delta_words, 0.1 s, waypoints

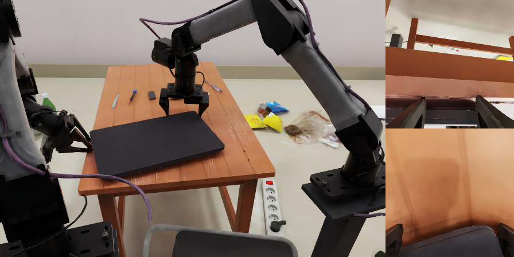R -22 446 782, -4 99 12, 100 4 1, 90. L -274 452 632, 65 72 25, -39 3 92, 45. Camera 465, 1 54 84, 100 -1 0

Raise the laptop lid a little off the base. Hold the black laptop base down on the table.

R left 23 up 21 near 8 tipaway 1 ccw 1 tipleft 3 close 1 L right 16 up 2 away 1 tipaway 2 cw 1 tipright 4 open 1
